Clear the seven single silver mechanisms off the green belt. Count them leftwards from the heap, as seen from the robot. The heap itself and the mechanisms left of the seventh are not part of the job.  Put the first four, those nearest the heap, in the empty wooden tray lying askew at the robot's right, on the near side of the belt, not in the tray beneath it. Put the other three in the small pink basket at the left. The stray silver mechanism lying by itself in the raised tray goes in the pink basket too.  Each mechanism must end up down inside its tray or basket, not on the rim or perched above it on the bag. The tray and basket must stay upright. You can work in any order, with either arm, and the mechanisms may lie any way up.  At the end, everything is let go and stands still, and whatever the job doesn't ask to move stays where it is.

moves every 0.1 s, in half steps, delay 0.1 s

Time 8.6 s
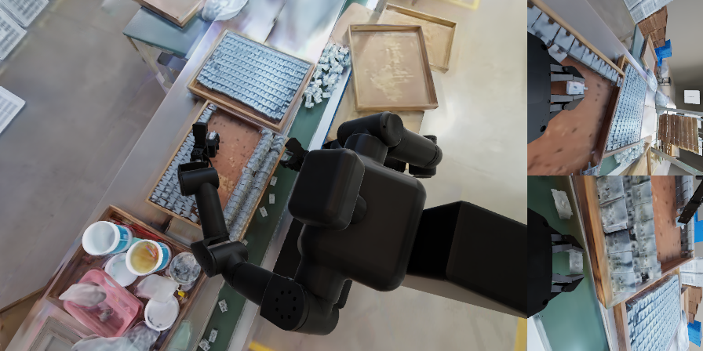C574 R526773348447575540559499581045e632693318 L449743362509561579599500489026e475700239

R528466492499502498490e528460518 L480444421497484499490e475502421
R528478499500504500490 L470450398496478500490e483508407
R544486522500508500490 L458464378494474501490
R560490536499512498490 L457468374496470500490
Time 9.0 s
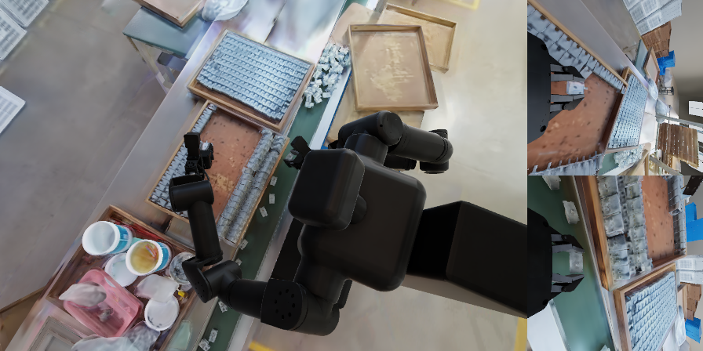C574 R531768348448575541561500579045e636687319 L444735345499564577600500501026e472701226

R578492551501514497490 L454476368494470499490
R586490555502514499490 L455478370496470498490
R596492561501514497490e529426501 L453480369496470500490
R599494561501514497490e524428504 L452482368494470499490
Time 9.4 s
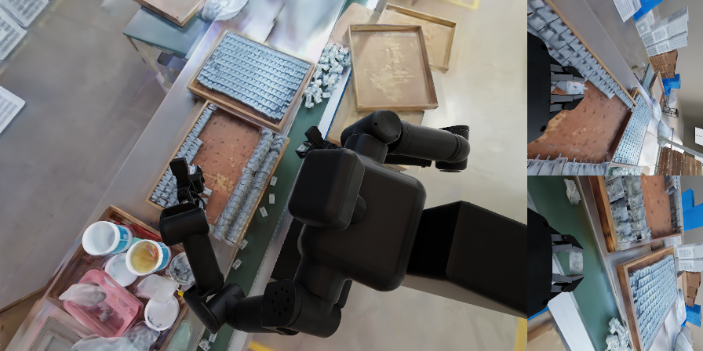C574 R545765358451575545568501573045e642675317 L435730318483567572597500523026e475705209

R600492563502514496490 L449480367496470498490
R599492561500516496490 L449480367497470499490
R600490563501516497490 L451480366494468499490
R598490564502514499490 L451480366494468499490
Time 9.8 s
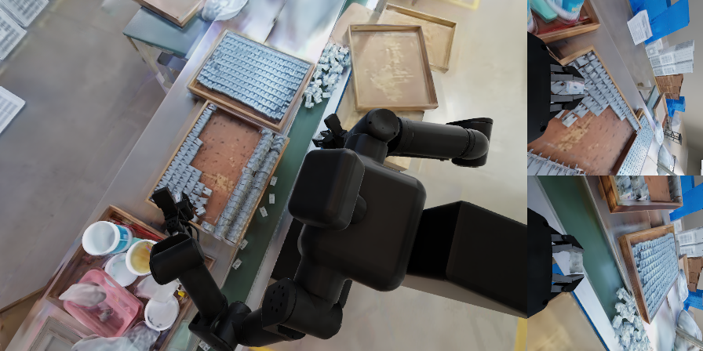C574 R567763372457575550577500564045e645661316 L423726287467571563589500546026e481706194

R600490563501516497490e506452510 L449478367496470498490e519490444
R598488564501516497490e505456516 L451480366496468498490e517484443
R596490561501514497490 L447480364496468498490
R597490562502518496490 L449482364496468498490
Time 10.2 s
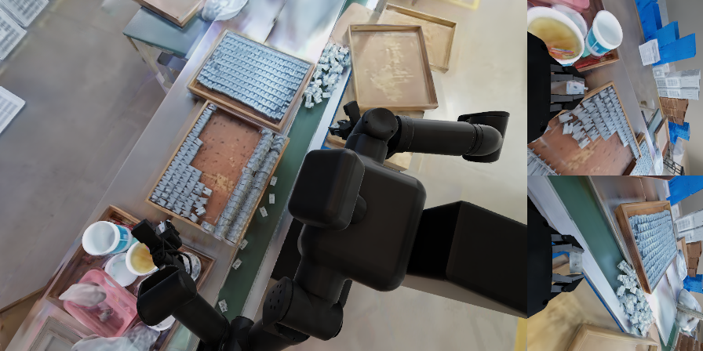C574 R583761383462575554583501556045e646654317 L414723264457573554578500563026e485705185

R596490565502518496490 L448486363496466498490
R594488565502516499490e501478516 L450490362497468495490
R596488565502516499490e501480521 L450500362497468495490
R597492562501516497490 L450506362495466496490
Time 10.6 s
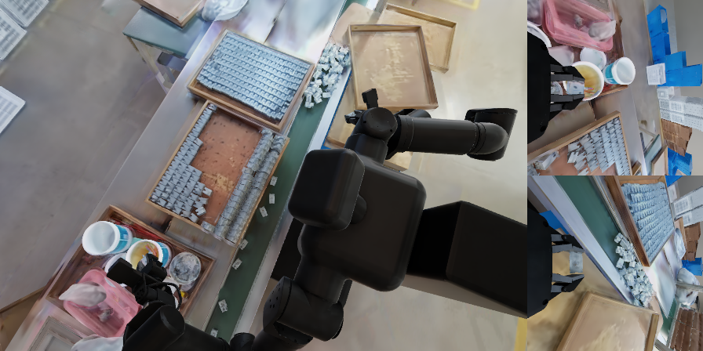C574 R603759396470575558589500545045e646650318 L404720237448575541562499579026e488700176

R595492563501516497490 L454518364496466493490e515466451
R592492566501516497490 L455524366496466493490e512458448
R589492565501516497490 L456538363495468491490
R588492563500514500490 L458548371496470490490
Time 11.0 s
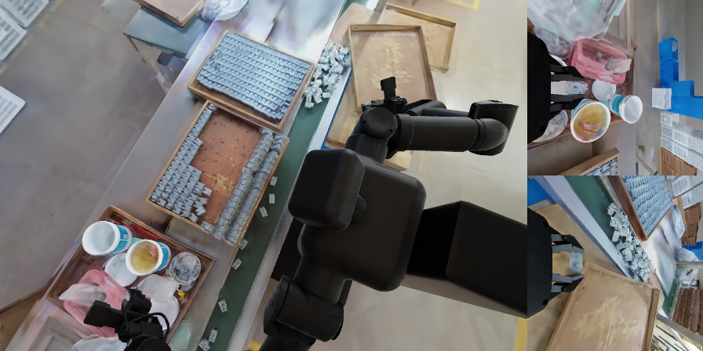C574 R624758410479576562594500533045e646650322 L393725206443579524539499592026e491694167

R576494554500512500490 L461550383495470491490
R565494545501512497490 L466548399498474492490
R542496530499508498490 L476534430499482494490e493470481
R528498523 L484520451498488497490e493468481
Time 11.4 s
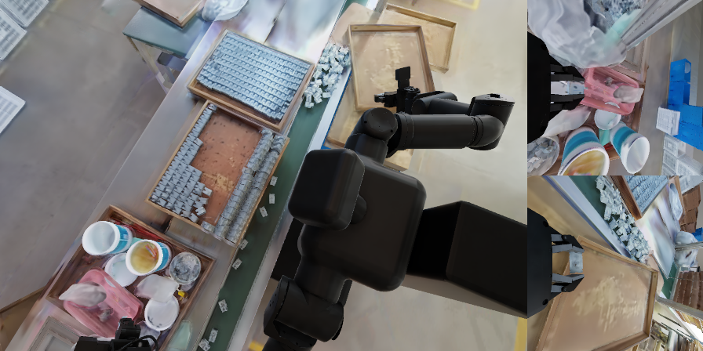C574 R636757419484576563597499526045e646651325 L386734187444582514523499597026e491691164

R513498513 L493512474
R505500504 L500506493
hold
hold
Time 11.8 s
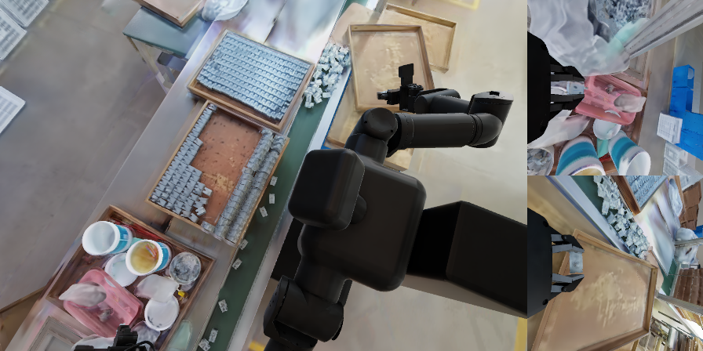C574 R639756421484576563597499525045e646652327 L385736182445583511519500598026e490688163

hold
R499504510500502500490 L488506512501496502490
R498506520 L479512523500492504490
R498520532 L459528551501484506490
R501530539502502499490 L440538567502476508490
R498546527 L425546581505472511490
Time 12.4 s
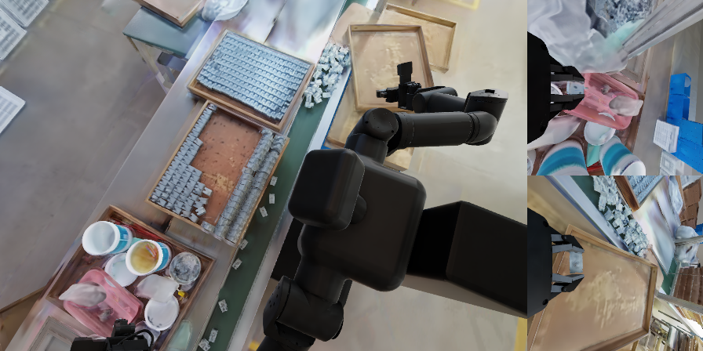C574 R639760427485576563597499524045e645656331 L377742189441580503507501600026e485694172

R498556513497502499490 L414548578504470514490
R499550510 L432544565504478510490
R494538513 L450534549501484506490
R494532513 L458540519500490504490
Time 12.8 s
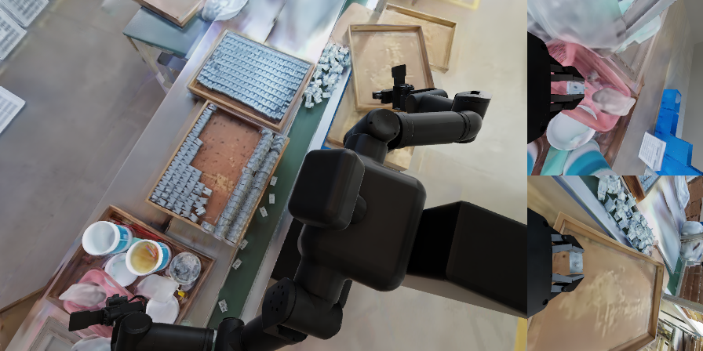C574 R639769429486577562597499523045e643664336 L363751200435575492488501599026e477700189

R495528515 L466556509
R496522512 L475556497
R496516509 L478546502
R499508506 L482532504
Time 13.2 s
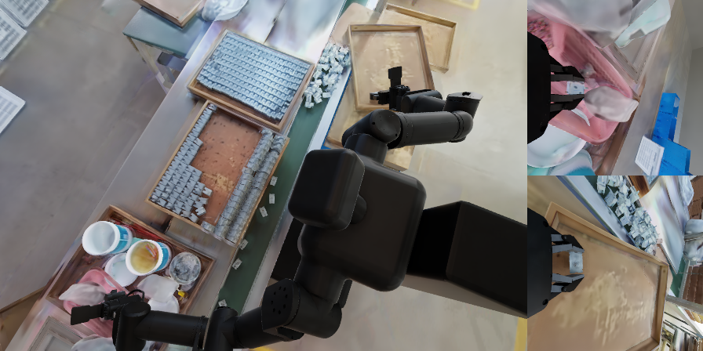C574 R638774432486577562597499523045e642668338 L357761201434575492487500599026e473699195

R499502503 L486524504
L492512502
L497502502
L498498504
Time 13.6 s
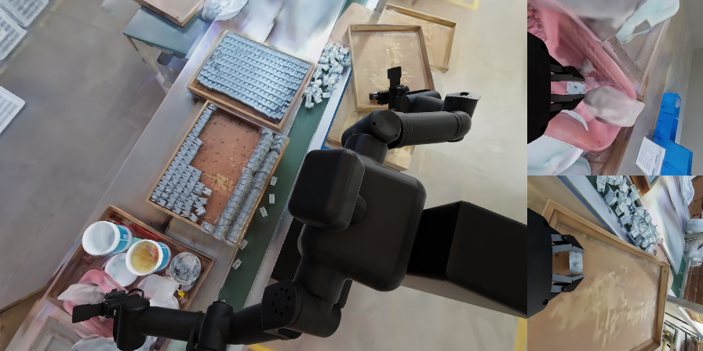C574 R638774432486577562597499523045e641669339 L355765201435575492487500599026e470697198

L498498504
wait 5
R500500500498500501518 L500498500500500500514
R499498498498500501518 L503498501500500500510
R504484491500500500515 L508484502500500500508
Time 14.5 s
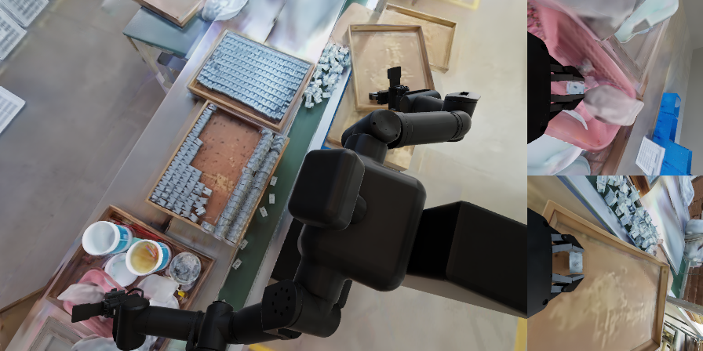C574 R638774432486577562597499523058e642667338 L355764201434575492487500599034e471697197

R504468483500500500505 L517472501
R508454474 L527448498
R507444470 L537432499
R484462458500492500500 L536438497500504500500
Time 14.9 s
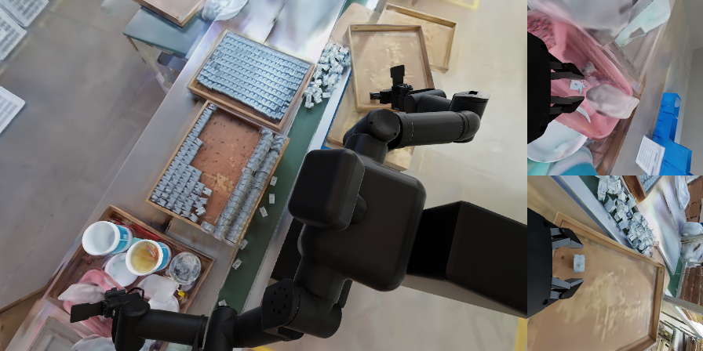C574 R638766428485577562597499524062e644662334 L360755203435575492487500599035e475700193

R457482449497482499500 L535450495
R423492428498478501500 L558466488498512501500
R406494412498476501500e508476448 L582476487498520501500
R396498400497476502500e505480447 L615488481498524501500
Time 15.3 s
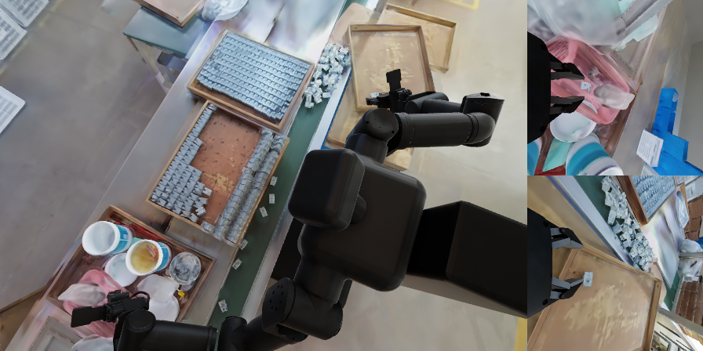C574 R624763414476577559592499538062e646655327 L372746202434575498496500600035e486703183

R393496402499476503500 L633488487499526503500
R389496399499474503500 L644496486497526502500e632514433
R392498400497476502500 L645500495496526505500e639504443
R390498401498476504500 L644508505499524506500
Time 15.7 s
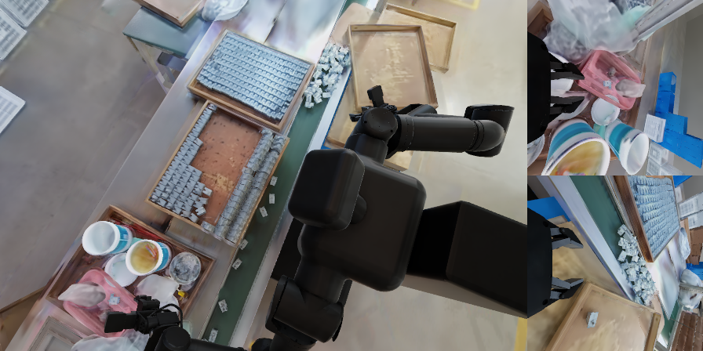C574 R602762395466577554584499554062e646651320 L399744202432573511516499599035e510705170

R390498401498474504500 L646514511499524506500
R391500398498476504500 L645522519499524506500
R391502398499474503500 L645526526499524506500
R388504398499474506500 L644532536499522503500
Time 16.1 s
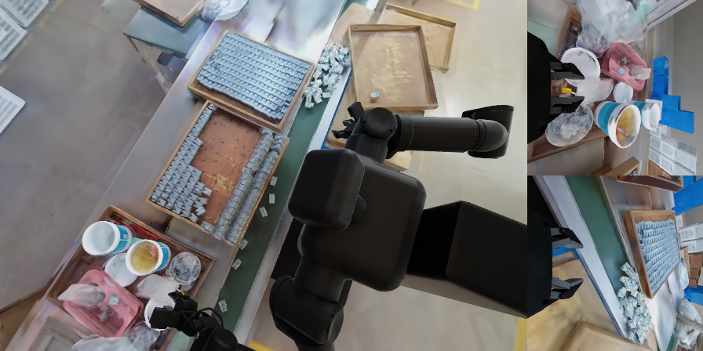C574 R583762377456576548574500567062e646651318 L423746206430568522531500595035e535700162

R387504400499474506500 L641536542501522502500
R387504400499472506500 L638540553503522501500
R386504399497472507500 L635544560502520499500
R387506400497472507500 L631544572501518497500
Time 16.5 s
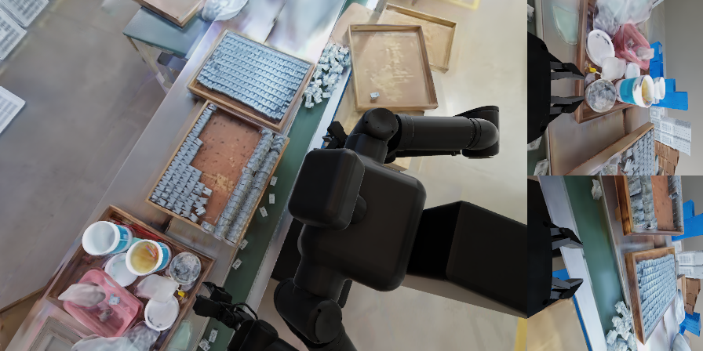C574 R560763357446574539559501581062e646658321 L449752215431565533545502589035e558688161

R385504401497470507500 L627544577501518494500
R384502400497470502500e478582514 L619540587499516491500e534482514
R384500400496470500500e469594510 L612540591495512489500e525500518
R389492411494474499500 L595526597493508485500
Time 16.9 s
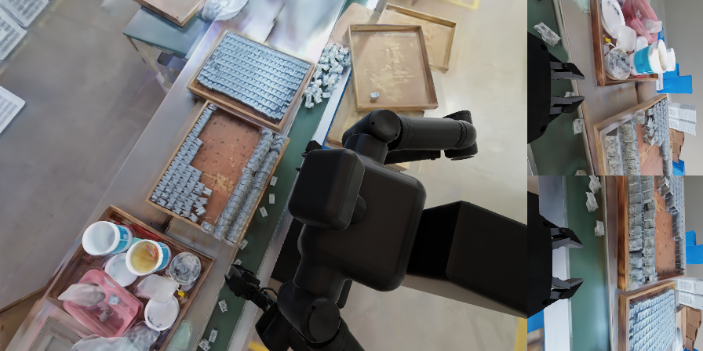C574 R538765337438575525540502592062e642673325 L473760231437567539555503583035e566683163

R398490422495476496500 L581518593491508482500
R420486443494482499500 L551504575496506486500
R444488462496488500500 L530500552496502490500
R474494481 L511498526
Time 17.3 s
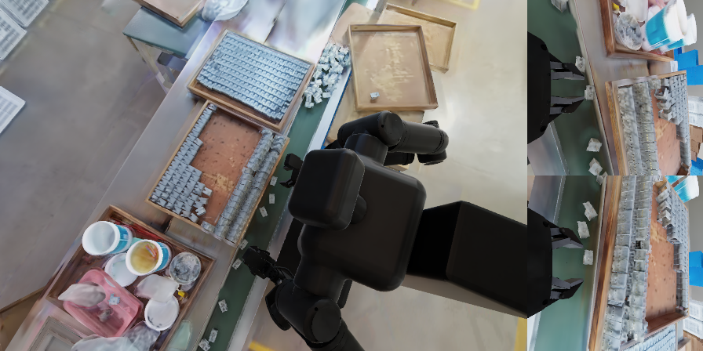C574 R521764323438577513526504596062e634690327 L487764246447576537559502581035e567688166

R490496492 L503494512
hold
hold
hold
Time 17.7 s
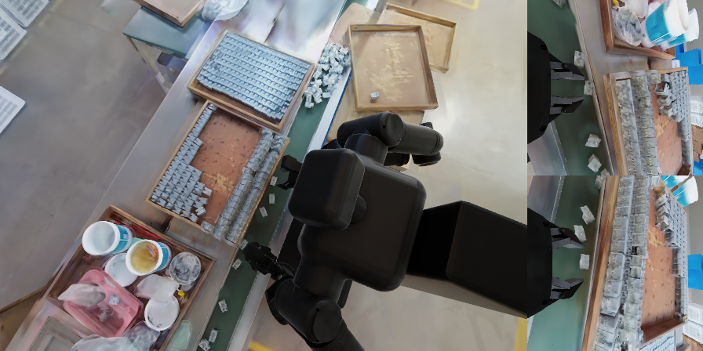C574 R519763321438577512525505597062e632693327 L488764249448577537559501581035e566690168

hold
R494512499499502498500 L493510504502498499527
R489524497 L487520510502498499527
R477538500 L477536516502498499518
R469546503 L471546522502496499505
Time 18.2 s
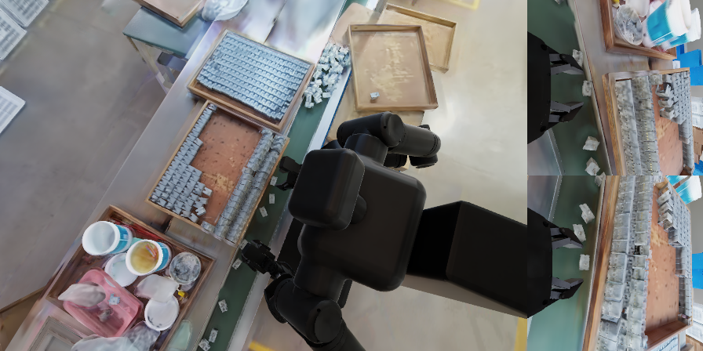C574 R517768321439578512526505597062e629696326 L486768250447577537558501581061e565694171

R470542504 L474542518
R475534506 L480534517
R482526504 L484526512
R486520504 L487520510
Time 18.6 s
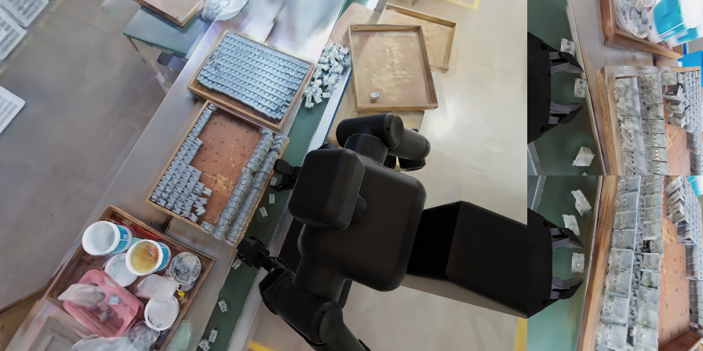C574 R513775322439578512526505597062e625701326 L482774253447577536557500582061e562700174

R492510502 L491512505
R497502502 L497504502e488504496
Le491500494
hold
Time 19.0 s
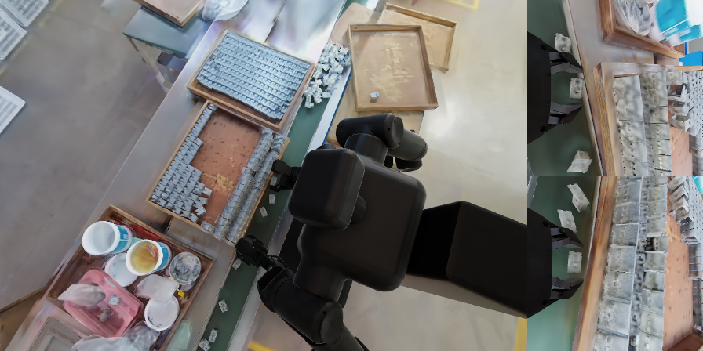C574 R512777322439578512526505597062e623703326 L480776254447577536557500582061e561702175

hold
hold
R500500500500500500460 L501500502500502500460
R500500500500500500460 L501500502500502500460
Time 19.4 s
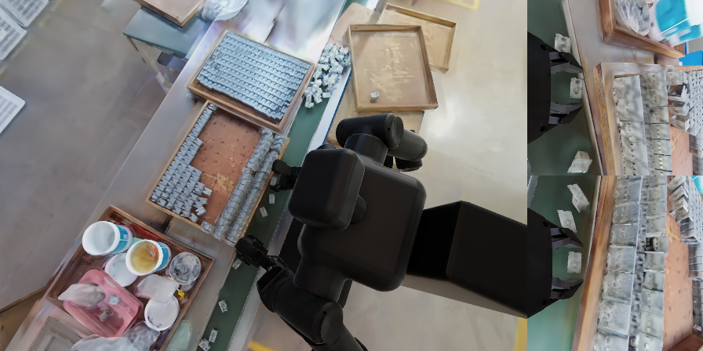C574 R512777322438578512526505597051e623703326 L480776254447577536557500582051e560702175

R500500500500500500460 L500500500500500500460
R500500500500500500460 L500502500500500500460
R500500500500500500460 L500500500500500500460
R500500500500500500460 L502500499499500498460
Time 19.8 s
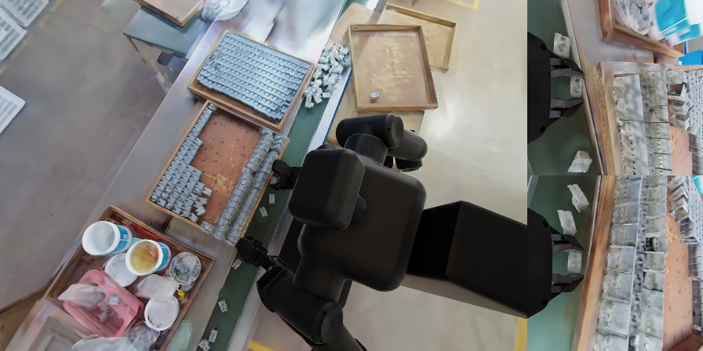C574 R512777322438578512526505597046e624702326 L480776254447576537557500582045e560702175

R509486499 L507490496
R517470497 L511480491
R528456497 L519464486
R533450496 L525456480
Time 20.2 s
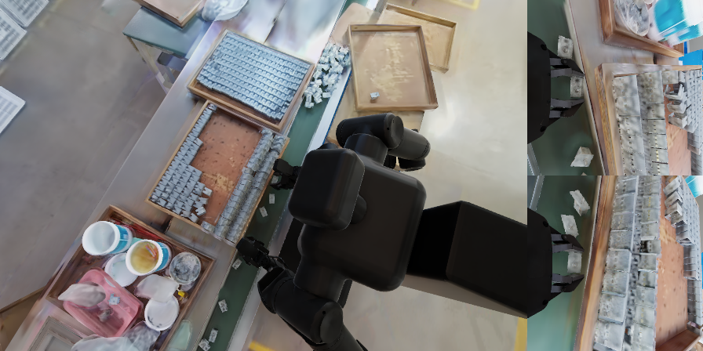C574 R513772322438578512526505597046e626700326 L482773253448577537557500582045e561700173

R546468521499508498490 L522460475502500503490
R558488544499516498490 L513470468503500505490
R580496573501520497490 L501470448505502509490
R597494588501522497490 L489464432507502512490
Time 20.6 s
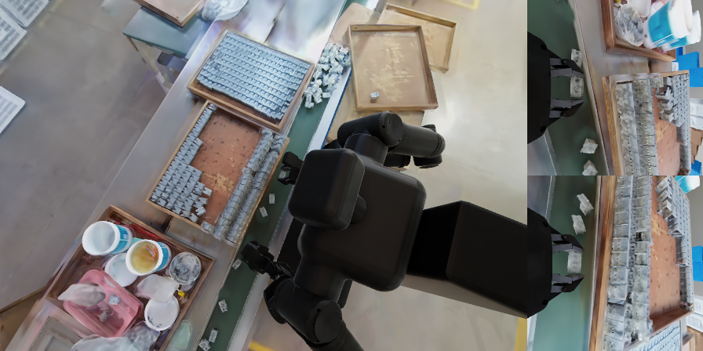C574 R523767328439577516533506594046e634690325 L485766248445574539557499582045e565690168

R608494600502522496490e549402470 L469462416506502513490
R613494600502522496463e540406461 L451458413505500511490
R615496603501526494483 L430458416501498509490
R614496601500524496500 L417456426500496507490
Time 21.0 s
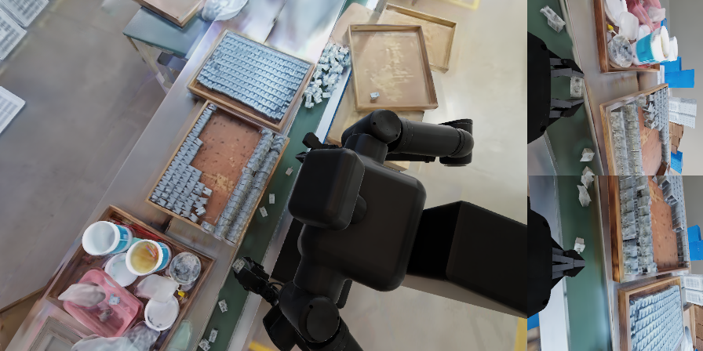C574 R542765347442577526547506588000e643673320 L478758233440567544558499581045e567678160

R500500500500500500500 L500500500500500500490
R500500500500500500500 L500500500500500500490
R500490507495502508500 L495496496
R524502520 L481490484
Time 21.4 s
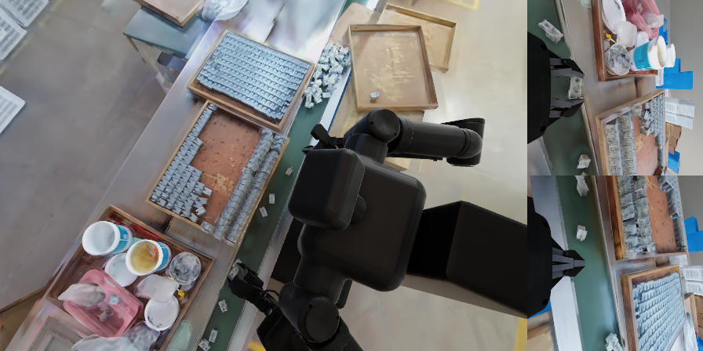C574 R548764353443577528552508585000e644667318 L473755228440567544557498582045e566677159

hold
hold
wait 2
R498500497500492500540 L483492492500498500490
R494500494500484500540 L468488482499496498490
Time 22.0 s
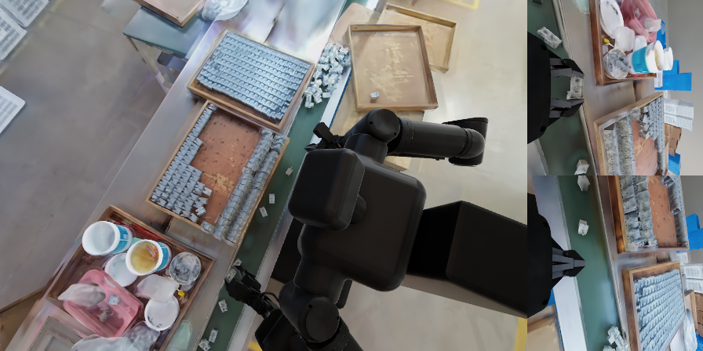C574 R550764354443577528552507585005e644666319 L471755227439567543557498582045e565677159

R488500488502470499536 L430474463496490498490
R482500483504456500517 L403464449496488498490
R479500480506444501506 L375452438496486500490
R477502479504436502500 L367452432493482497490
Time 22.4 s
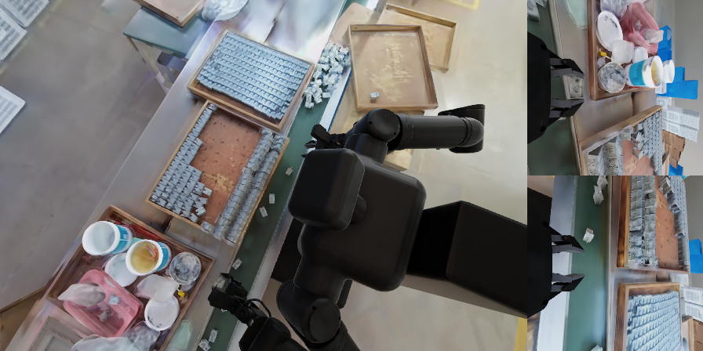C574 R546764350436577510522506597045e643664332 L455750218440571537550497587045e556684158

R477502479504434502500 L357452428492480498490
R479504480506434501500 L357452431493482500490
R479502480504434502500 L357458431493482497490
R477502481504434502500e460508581 L357464431497480495490
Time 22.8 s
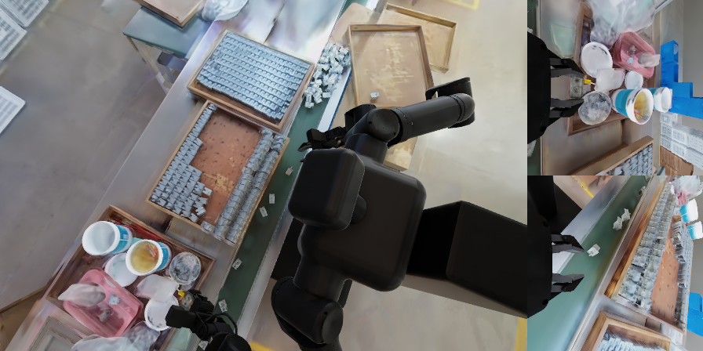C574 R542764345438575479473504596045e638663351 L429743203440576525538499593045e533693157

R477502481505434504500e454512578 L356466434496480493490
R472500482503436505500 L360474436495482491490
R476502484502442503500 L370476441498484492490
R479502485502450503500 L383482443496484490490
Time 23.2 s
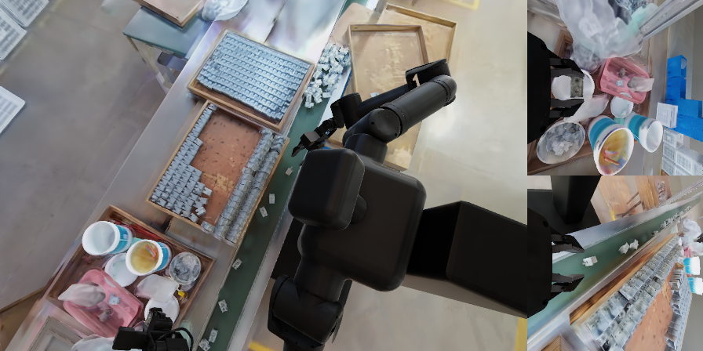C574 R538764341449574457437502577045e629664365 L404738192442580516527500596045e509692157

R485502488503464501500 L417488460498488492490
R489500493503476501500 L444490474500492496490
R494500494501488502500 L474500488
L490498495
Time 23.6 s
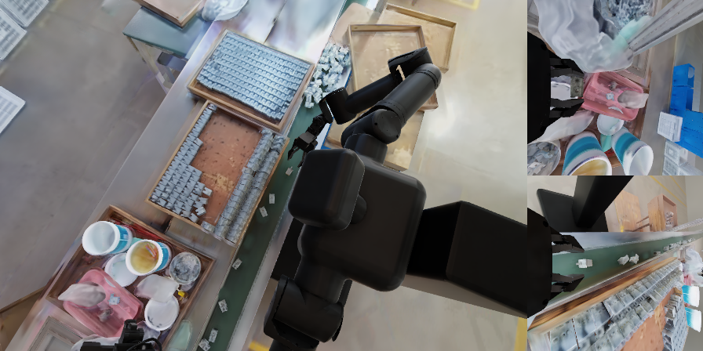C574 R535764339460575447420500560045e620664375 L388736184445583511519499598045e493685159

hold
hold
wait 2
R498506497 L491506508497504499490
R496512493 L481512519499508498490
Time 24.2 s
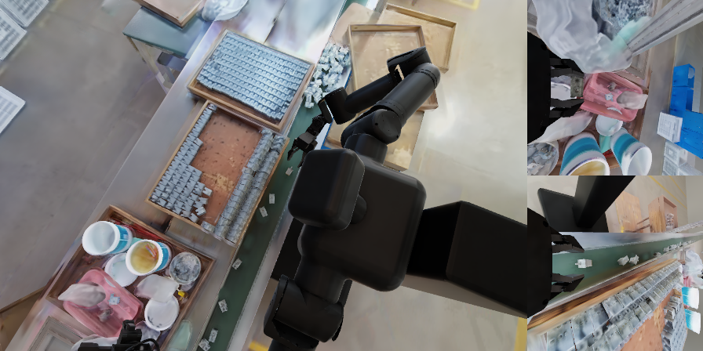C574 R535765339460575447420500560045e619665375 L388736184445583511520500598045e491685160

R493522488 L458526538499516498490
R488528484 L440540548498520497490
R487532482499498498500 L436554537498526497490
R484532482499496498500 L431562521498528497490
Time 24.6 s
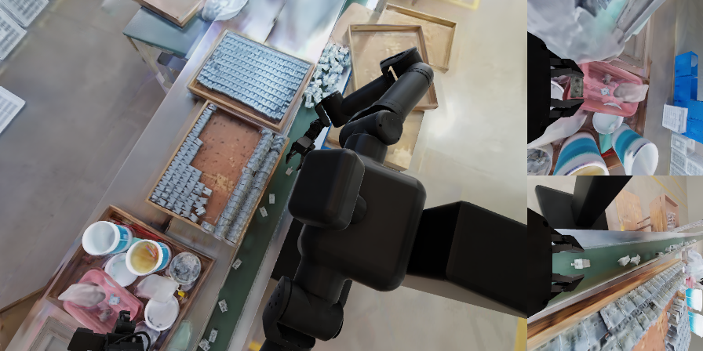C574 R534769336460574446419500559045e616668377 L379743191448584517532500595045e483682165

R484530486 L451562504497522495490
R485524488 L469550500498516497490
R489520490 L475554501499506498490
R492518491 L477562512
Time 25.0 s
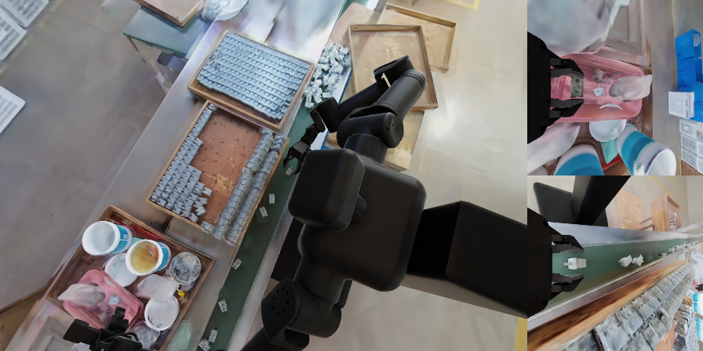C574 R531775333462575446418500558045e614675376 L369754191453585523545501589045e473682175

R496516493 L481556519
R496512493 L485546514
R498506497 L487532510
L492526510
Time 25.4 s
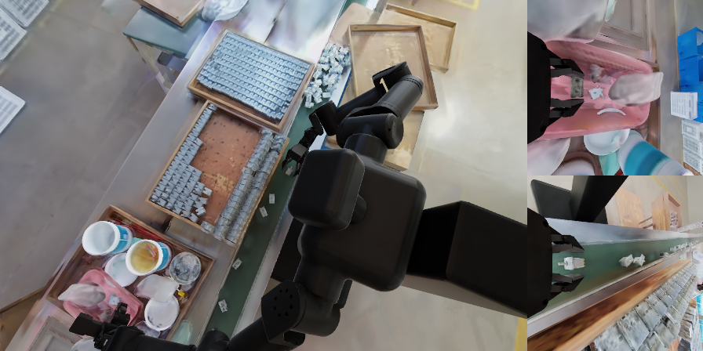C574 R530778332461574446419500558045e614679374 L365766194454586523545501589045e468685184

L494512506
L499504506
L500500504
L500502504
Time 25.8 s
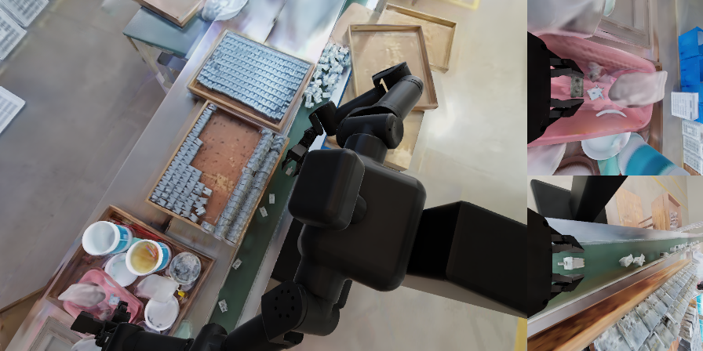C574 R530778332461575446419500558045e614679374 L365767194453585523545501589045e466686187

L500502504
hold
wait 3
R500500500500500500460 L500500500501500502514
R500500500500500500460 L500500500501500502510
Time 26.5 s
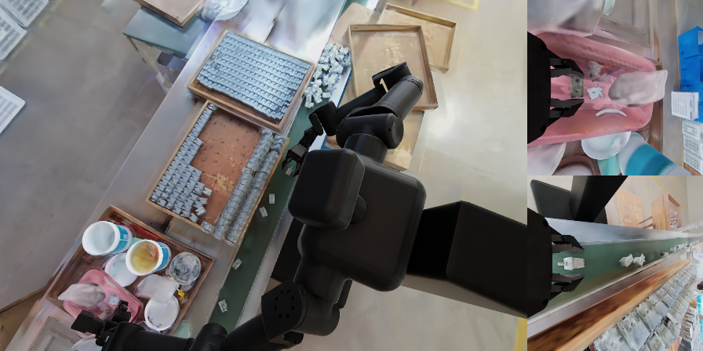C574 R530778332461575446419500558033e614679374 L364767195453585524546500589046e466686188

R500500500500500500467 L502500499500500500508
R500500500500500500479
R500500500500500500479
R500500500500500500479
hold
R504486507 L505488497
R509472515 L510474494
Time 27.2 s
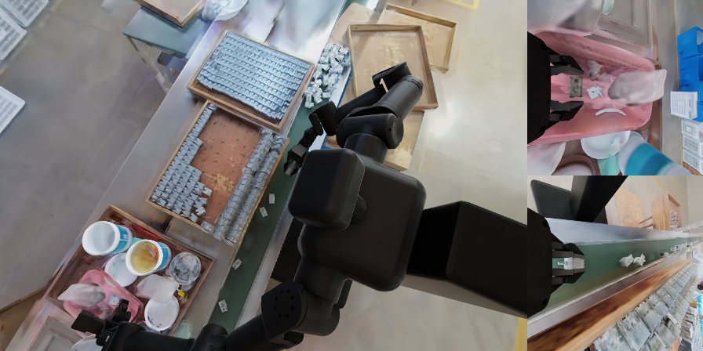C574 R530777332462575446419501558022e614678374 L365767195453585524546500589054e467686186

R513456520 L515454491
R518450522500500500490 L521442489
R532466532500516500490 L523438488
R545486538500530500490 L523440488
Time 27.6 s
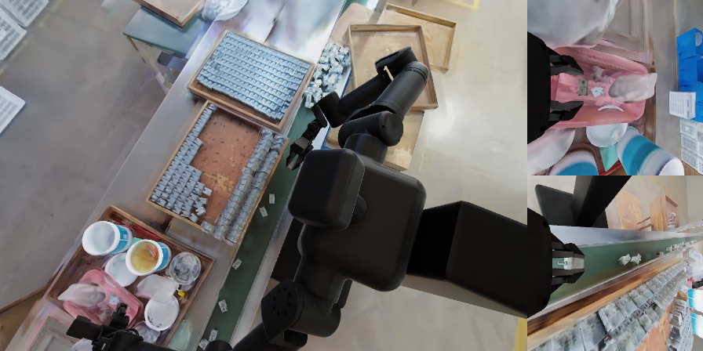C574 R533769337459575447420500561022e616667377 L368757193453585523545500589054e472684177

R574494560499544498490 L534460502500504500500
R588488582499552498490e605468396 L547478516
R600492598501556497490e592466390 L576488528500506500500
R598490599502556499490 L595486536500508500500
